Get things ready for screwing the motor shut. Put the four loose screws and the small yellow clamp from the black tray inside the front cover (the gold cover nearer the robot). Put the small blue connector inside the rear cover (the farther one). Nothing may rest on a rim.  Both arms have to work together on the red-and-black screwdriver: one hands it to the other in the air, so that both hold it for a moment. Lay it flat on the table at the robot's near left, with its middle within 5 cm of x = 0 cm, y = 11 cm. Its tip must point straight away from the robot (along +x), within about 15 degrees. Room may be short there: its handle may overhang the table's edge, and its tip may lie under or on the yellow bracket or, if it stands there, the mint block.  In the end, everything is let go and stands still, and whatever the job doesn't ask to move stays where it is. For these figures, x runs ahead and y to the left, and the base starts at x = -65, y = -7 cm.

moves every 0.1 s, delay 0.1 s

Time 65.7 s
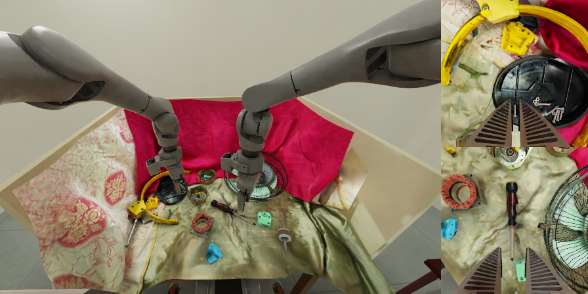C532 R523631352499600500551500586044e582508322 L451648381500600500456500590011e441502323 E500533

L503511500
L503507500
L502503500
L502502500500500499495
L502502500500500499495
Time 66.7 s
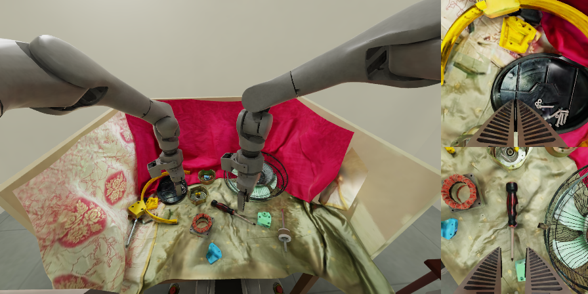C532 R523631352499600500551500586044e582508322 L451650381500600500456500590002e441503323 E500533

L501487499
L501484499
L500485498
L500485497
L500484497
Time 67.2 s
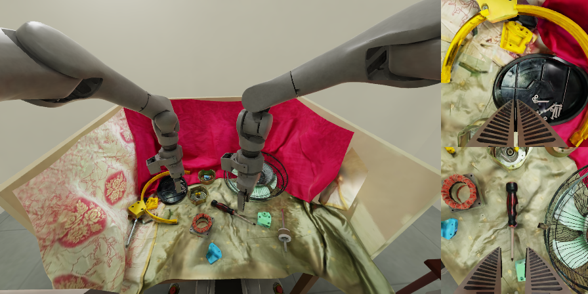C532 R523631352499600500551500586044e582508322 L451644382500600501457499590002e441499322 E500533

L500484498
L500484498
L500484497
L500486497
L500492497
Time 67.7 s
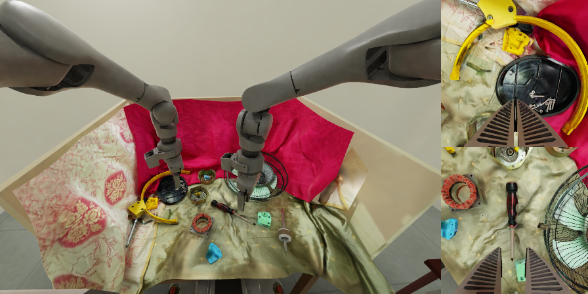C532 R523631352499600500551500586044e582508322 L452636382500600501457499590002e440495321 E500533

L500497497
L500499496
L500500496
L500500498
hold
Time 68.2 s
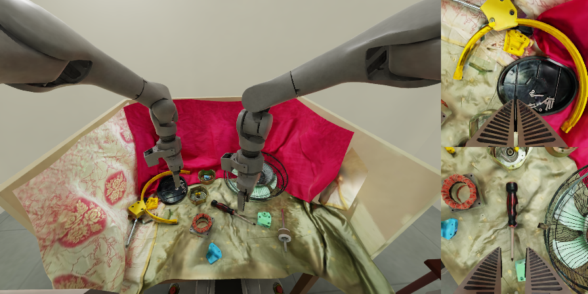C532 R523631352499600500551500586044e582508322 L452636381500600500457500590002e440493320 E500533

hold
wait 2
L513500499501508500500e504498500
L543501493501527500500e516493499
L567502483500544499500e526490498
L561502478499539499500e524491498
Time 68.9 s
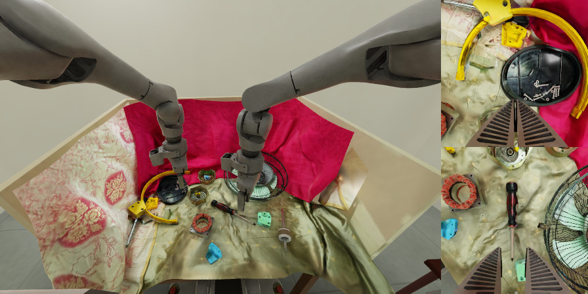C532 R523631352499600500551500586044e582508322 L465636378500600501487499599002e443492320 E500533

L531501486499519499500e512495499
L510500497500505500500
L503499502
L502499502
L501500502
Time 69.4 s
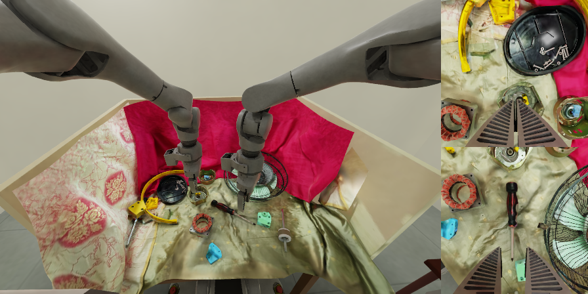C532 R523631352499600500551500586044e582508322 L472636374500600499503501600002e448490320 E500533

hold
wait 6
L500506500
L500511500
L500514500
L500510500
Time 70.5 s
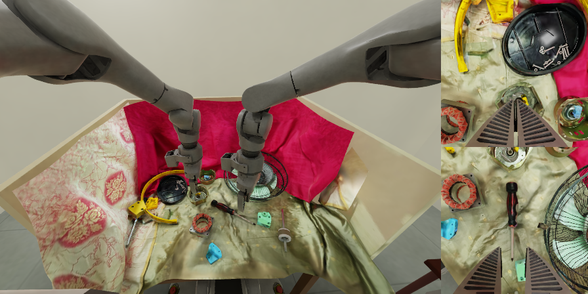C532 R523631352499600500551500586044e582508322 L472640374500600500503500600002e449492320 E500533

L501509500
L501510500
L501509500
L500505500
L500503501
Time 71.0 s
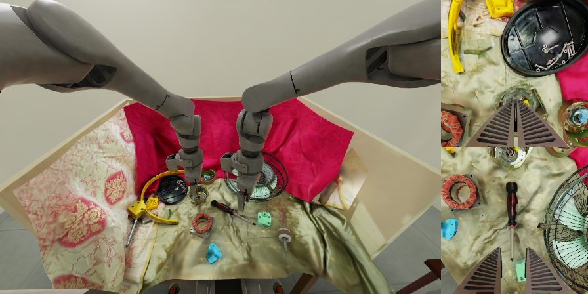C532 R523631352499600500551500586044e582508322 L472643374500600500503500600002e449495321 E500533

L500501501500500499514
L500501500500500499510
L499501500500500500506
hold
hold
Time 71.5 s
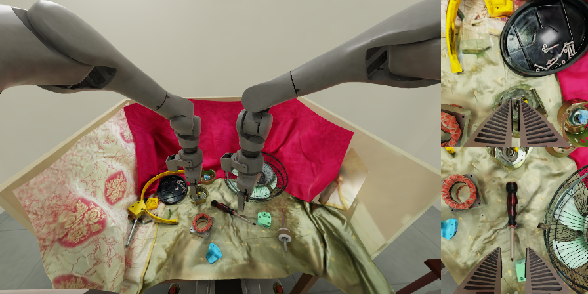C532 R523631352499600500551500586044e582508322 L472644374500600500503500600011e449495321 E500533

hold
L500494500
L500488500
L500484500
L500484500
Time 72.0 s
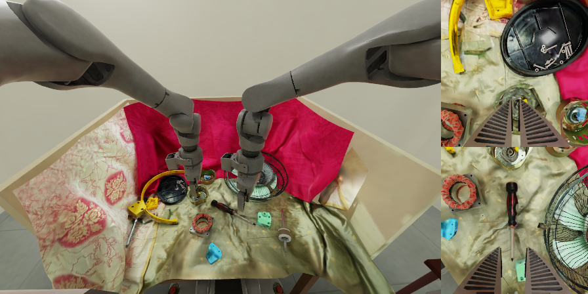C532 R523631352499600500551500586044e582508322 L472640374500600500504500600011e449493321 E500533

L500484500
L500487499
L500493499
L501497498
L501499498
